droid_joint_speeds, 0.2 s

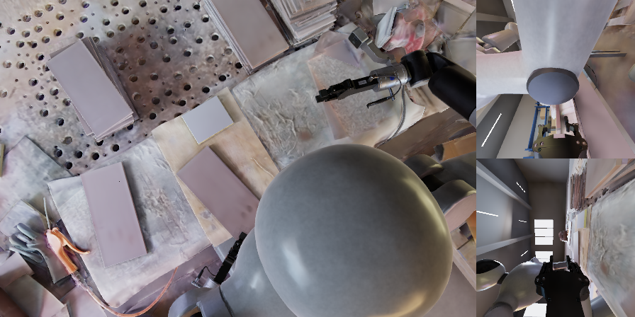R joints -36 69 8 -92 99 56 66, 288 -257 205, 25 97 0, 1 0 -100, 34. L joints 51 47 26 -97 95 -6 58, 77 104 56, 51 -86 0, 0 0 -100, 35. Camera 134 84 1100, 13 -8 -99, -50 -87 0

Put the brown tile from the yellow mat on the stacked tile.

[0.00, 0.00, 0.00, 0.00, 0.00, 0.00, 0.00, 0.52, 0.01, 0.00, 0.00, 0.00, 0.00, 0.00, 0.00, 0.51]
